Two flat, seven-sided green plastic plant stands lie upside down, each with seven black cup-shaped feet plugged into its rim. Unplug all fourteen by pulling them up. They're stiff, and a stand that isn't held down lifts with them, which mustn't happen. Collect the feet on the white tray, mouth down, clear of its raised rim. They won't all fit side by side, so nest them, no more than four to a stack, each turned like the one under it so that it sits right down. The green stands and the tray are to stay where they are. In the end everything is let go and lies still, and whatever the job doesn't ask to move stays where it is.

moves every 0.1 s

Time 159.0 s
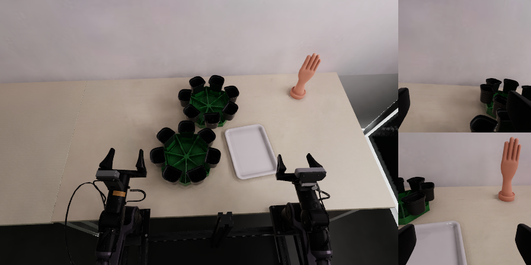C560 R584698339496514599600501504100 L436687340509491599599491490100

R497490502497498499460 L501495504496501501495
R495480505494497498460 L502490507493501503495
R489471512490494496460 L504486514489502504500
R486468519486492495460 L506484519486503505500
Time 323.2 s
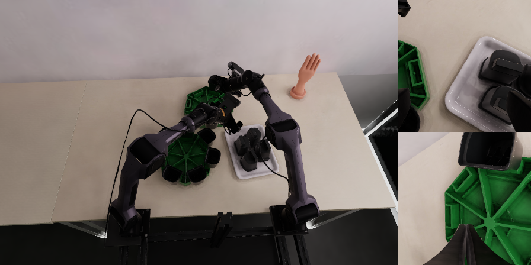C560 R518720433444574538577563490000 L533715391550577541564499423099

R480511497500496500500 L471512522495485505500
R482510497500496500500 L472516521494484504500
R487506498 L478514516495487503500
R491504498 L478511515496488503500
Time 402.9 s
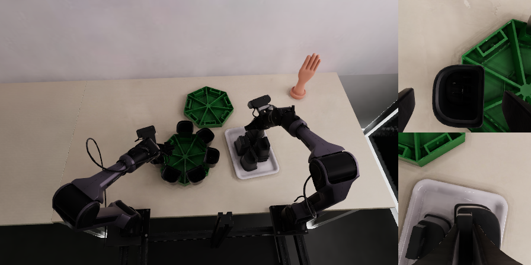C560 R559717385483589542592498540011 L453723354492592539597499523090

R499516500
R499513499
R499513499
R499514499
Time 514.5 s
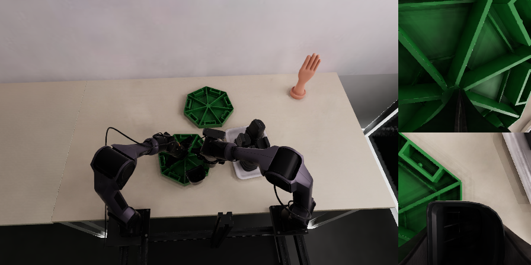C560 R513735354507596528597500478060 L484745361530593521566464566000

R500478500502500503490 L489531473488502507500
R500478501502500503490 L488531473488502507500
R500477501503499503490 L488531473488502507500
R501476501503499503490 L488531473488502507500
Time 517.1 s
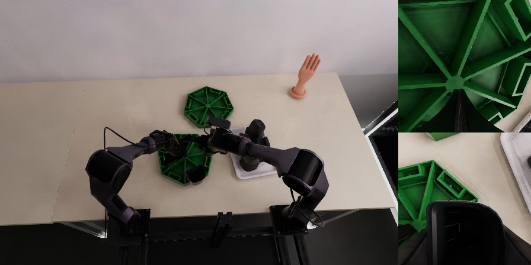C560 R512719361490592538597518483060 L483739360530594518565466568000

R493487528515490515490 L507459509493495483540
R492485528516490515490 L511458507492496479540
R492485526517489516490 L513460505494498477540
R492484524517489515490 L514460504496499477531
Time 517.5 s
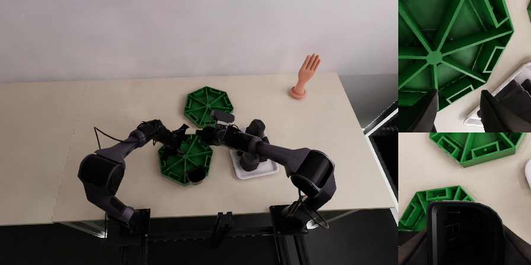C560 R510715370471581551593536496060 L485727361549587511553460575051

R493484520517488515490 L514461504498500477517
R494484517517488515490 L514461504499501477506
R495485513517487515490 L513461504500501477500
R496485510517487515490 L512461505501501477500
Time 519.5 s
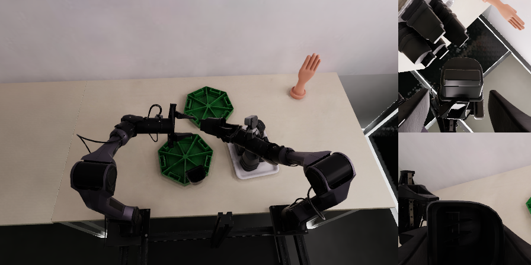C560 R516694369418508556547565560060 L493693368593532520509430571062

R500495492503497503490 L504498503
R499496494502498502490 L504498503
R499497495501498502490 L503498503
R498498495 L503498503
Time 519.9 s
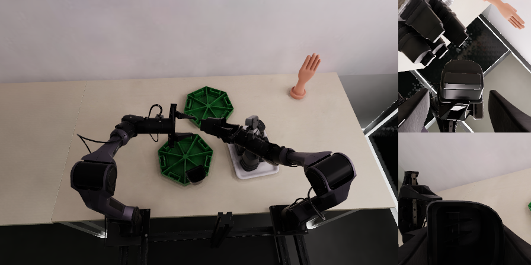C560 R516693369417506556546564561060 L494693368593531520509430571062

R498498495 L502499503
R499499495 L502499503
R499500497 L501499502
R499500498
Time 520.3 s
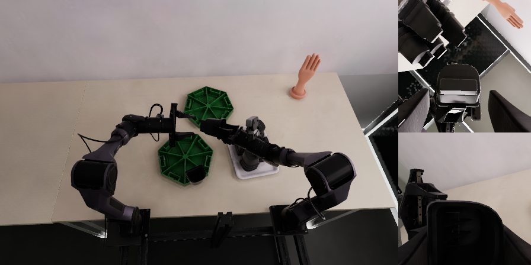C560 R516693367416505555544565562060 L494693368593531520508429570062

hold
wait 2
L505502502500499499500
L510503503500499498500
L515505504
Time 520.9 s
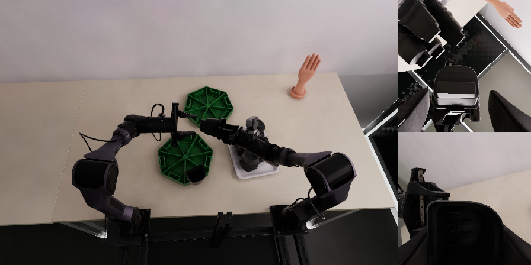C560 R516693367416505555544565562060 L496693369593529521507429570062

L518507503
L517507503
L516506503
L511504503501499499495
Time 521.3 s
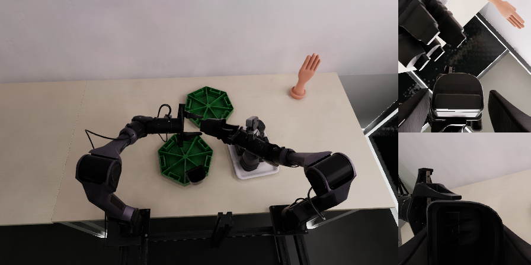C560 R516693367416505555544565562060 L502696370593529521506429570061

L508502503501499499495
L504501502500500499468
L502501500500500500470
L500500499500500500484
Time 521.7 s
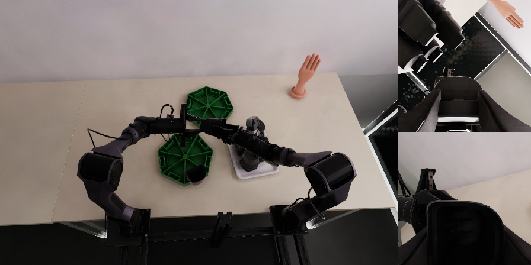C560 R516693368416504555544565562060 L503696370594528521506429570039

L500499499500500500489
L500500500500500500489
L500500500500500500489
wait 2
R500500500500500500531
R500500500500500500531
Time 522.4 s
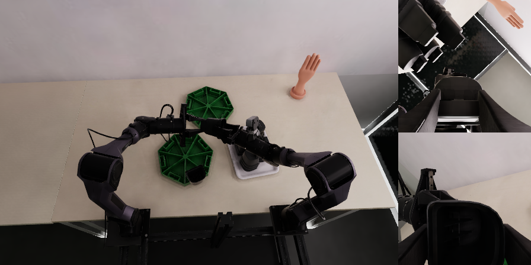C560 R516693368416504555544565562077 L503696371594528521506429570039

R500500500500500500521
hold
hold
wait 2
R507499497 L492501501
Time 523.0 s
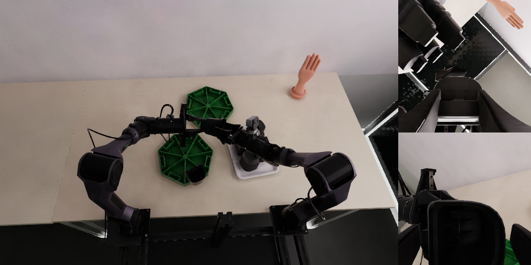C560 R516693367416505555544565562089 L503696371594528521506429570039

R514497495 L485504503
R517498494499501496500 L473507507503503501490
R517500496499503493500 L464511510506505503490
R513503498498504492500 L467510509506506503490
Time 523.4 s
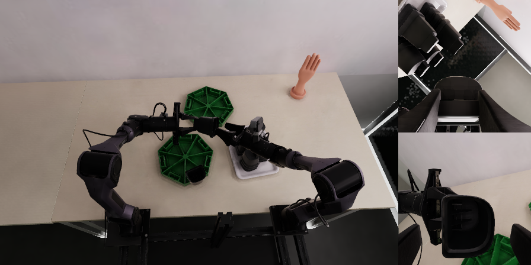C560 R520691365417507555547562563089 L495698374594528521507426567039

R506509502497506488500 L475507510511507505490
R501512506495507484500 L483505512516508508490
R496514506494508481500 L491502511520509509490
R494512506494509481500 L497500509521510509490
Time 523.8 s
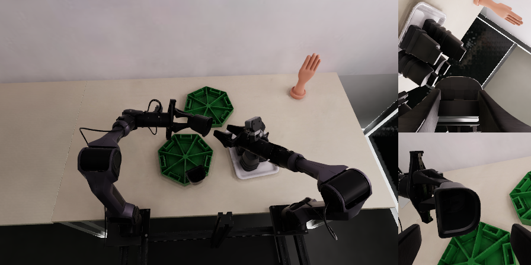C560 R520695365422524558561554558089 L491699378593532519518417552039

R495514503493509482500 L502497506520511508490
R495515500492508483500 L506496504520512507490
R496516496491507483505 L511496500520514507490
R497517493491506483505 L515495498520515507490
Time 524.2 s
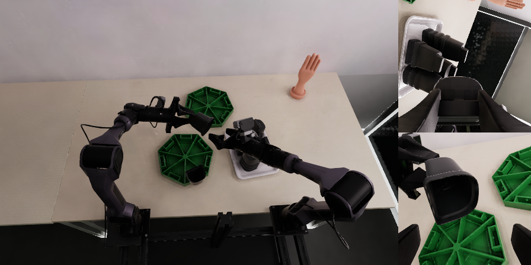C560 R517701364433544560574545550092 L493697381593535516529409529039

R498517490491505484500 L517495495519515507490
R499517487491504484500 L518495494519515506490
R499516485490504485500 L520496493518515506490
R500516483490503485500 L520496493518516506490
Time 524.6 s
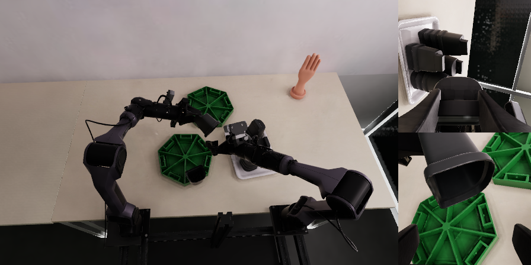C560 R516706359444560557583535544093 L499695380592538509537407504039

R501516481490503486500 L521497492518516507490
R502517479490502486500 L521497491519516507490
R503517478490501486500 L522499491519516507490
R503516478490501486500 L522500493519515507490
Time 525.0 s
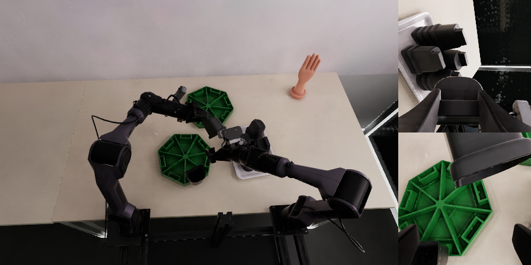C560 R516710351454573551587527541093 L507693377591542501541412477039

R504516477489501486500 L522501495519514507490
R505516477490501486500 L522503497520512508490
R506515476490500486500 L522504499520511508490
R506513476491500486500 L522505501521511509490
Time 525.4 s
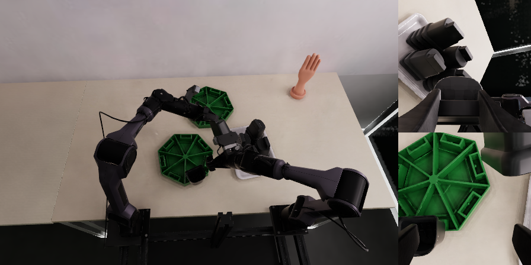C560 R517714344465583543590518539093 L515693375587549497542422453039

R507512476491500487500 L522505501521511509490
R508511476491500487500 L523505502521511509490
R509509477492499488500 L523506502521510509490
R509508477492499488500 L523506502521510509490
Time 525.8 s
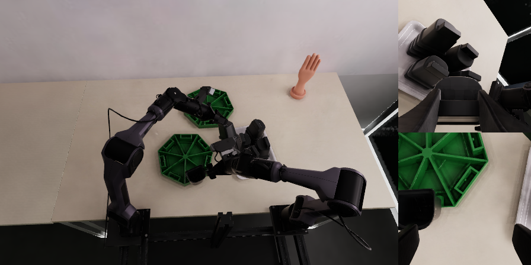C560 R519716336474590536591510540093 L524695374582557496539438432039

R508507478493499489500 L523507503521510509490
R509506479493499489500 L523507504522509508490
R508504481494499490500 L524506504522509508490
R508504482494500490500 L524506504522509508490
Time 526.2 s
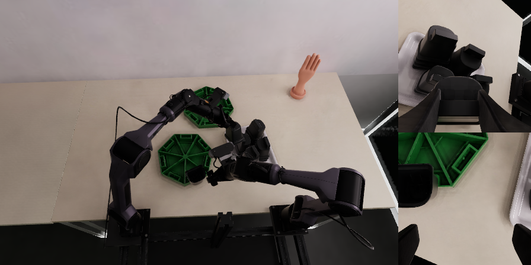C560 R521717330482594530591504542093 L532697373577564499533459415039

R507503486495500492500 L525506505522509508490
R506503489496500493500 L524505505522508507490
R505503493497500495500 L517503506516505505490
R504503494497501496500 L514503506514504504490
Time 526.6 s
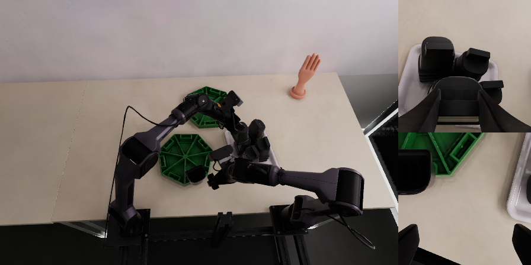C560 R522717327486595528590500543093 L539699372573568504526477406039

R503503495497501497500 L512502506513503503490
R503502495497501497500 L512502506513503503490
R502502495498501497500 L511501505511502502490
R502502496498501497500 L508499506509501501490
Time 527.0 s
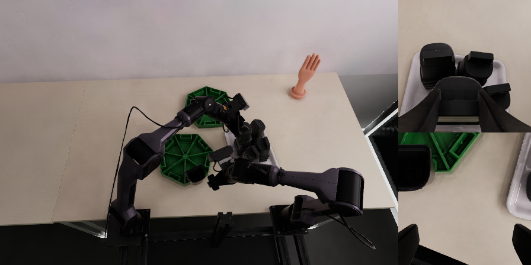C560 R523717326487596527590500543094 L544700372571570508522489403039

R502502497498501497500 L506500506508501501490
R503502497498501497500 L506501506508501501490
R503502497498501497500 L506503506508501501490
R503503497498501497500 L506503505507501501490
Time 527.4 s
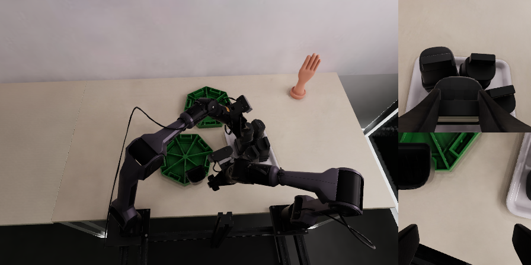C560 R523717326488596526590499543094 L546702372570570510519495402039

R502502497 L504501505505500500490
R501502498 L502500505504500500490
R501502498 L500498506503499500490
R501502498 L500498506503499500490
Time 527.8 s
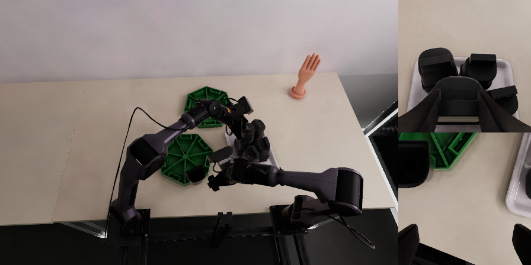C560 R523717325489596526590499543094 L547702372570571510518497402039

R501501499 L500498506503498500490
L500497505
L500497504
L500498503
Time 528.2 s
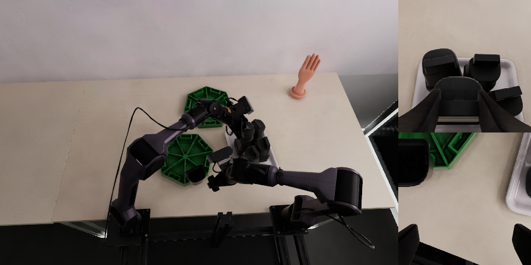C560 R523717325490596525590498543094 L547702373570571513519499402039

L500498502
L500498501
hold
hold
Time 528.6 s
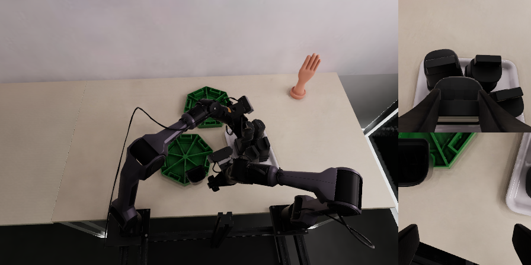C560 R523717325490596525590498543094 L547702374570570513519500402039

hold
L500502500500501499490
L500506500500502499490
L500515500
L500525499
L499533500
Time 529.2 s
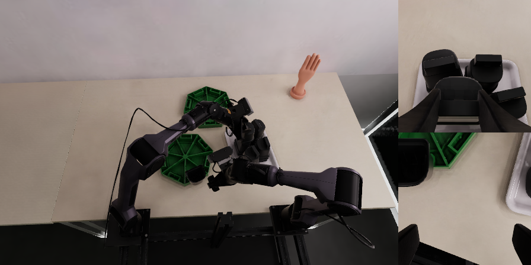C560 R523717325490596525590498543094 L547705373571569513518501402039

L499534501
L498527501
L498523501
L498520500
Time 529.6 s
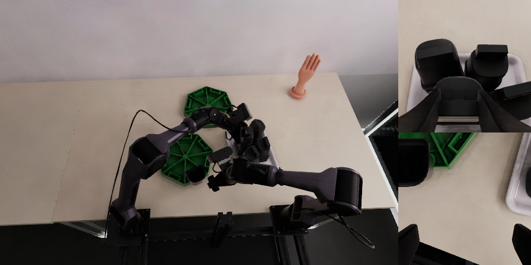C560 R523717325490596525590498543094 L548712373571569513517501401039

L498519500
L498519500
L498518500
L497517500
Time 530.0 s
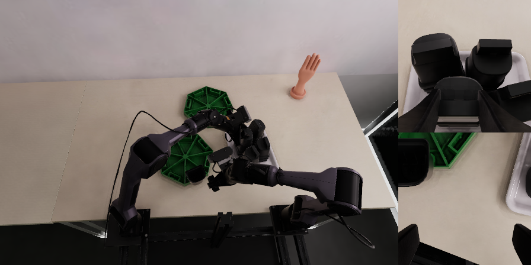C560 R523717325490596525590498543094 L548716373571569513517501401039

L497514500
L497514500
L497514500
L497513500
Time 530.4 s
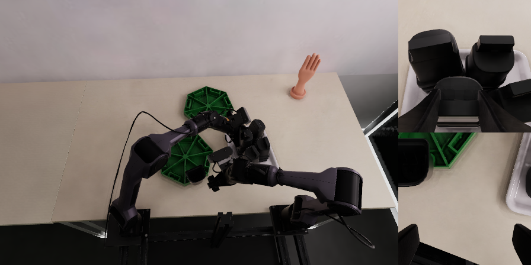C560 R523717325490596525590498543094 L548718373571569513517501401039

L497511500
L497509500
L497508500
L497508500
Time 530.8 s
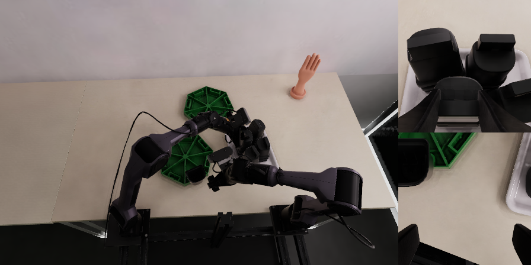C560 R523717325490596525590498543094 L548719373571569513517501401039

L496508500
L497507500
L498504500
L499502500
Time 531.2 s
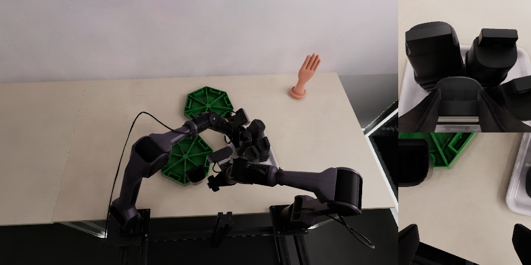C560 R523717325490596525590498543094 L547721373571570512517500402039

hold
hold
R493500502 L499500500500501501518
R487500504 L499500500500501501518
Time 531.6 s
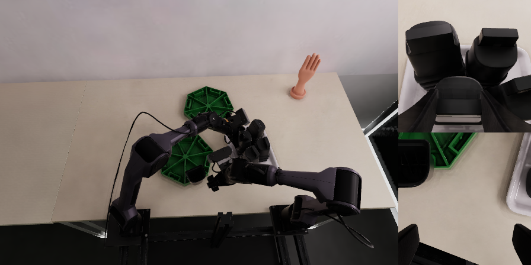C560 R522717326490596525590498543094 L547721373571570512518499402050

R475501509 L497492499500501500512
R467501512500500501500 L495485498
R466503512 L490472497
R468504511 L486459497500500500500
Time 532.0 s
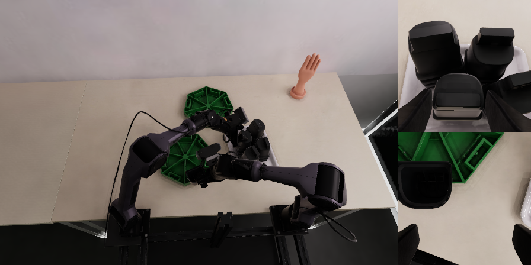C560 R512718329490596525590498543094 L545717373571570511517498401056

R474504509500500501500 L486457497
R475504509 L477467501496494501460
R474505509501500501500 L467478505492488503460
R480504507 L471488505492489503460
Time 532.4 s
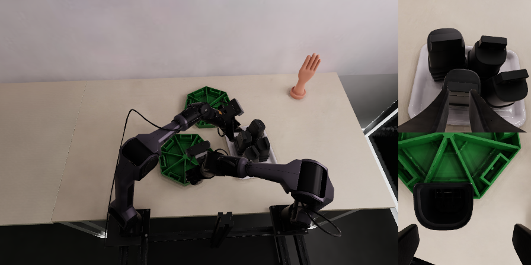C560 R504720332490596525590499543094 L538707374569571513525494403014

R483504506 L468497505490487504478
R483504507 L466503504488485504500
R484504507 L462507503486482504500
R487503506500500501500 L460508503485481504500
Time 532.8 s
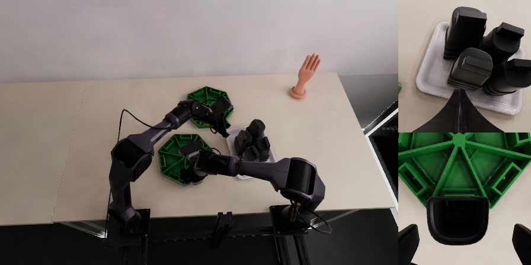C560 R498722334489596525590499543094 L527708376564575515542483411000

R491502504 L462509501486481504500
R493501504 L463510498485481504500
R496501503 L465511495486481504500
R497501502 L465512493486480504500
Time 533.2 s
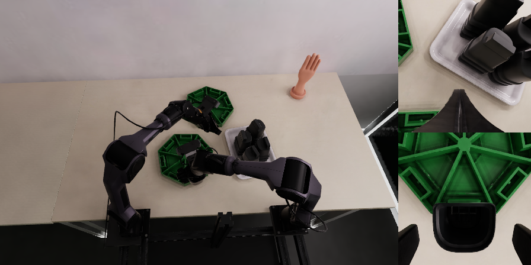C560 R496723335489596525590499543094 L515711376557580516561471426000

R498500502 L466513490486480504500
R498500502 L467513489486480504500
R498500502 L469513487486480504500
R499500502 L470513486486481504500
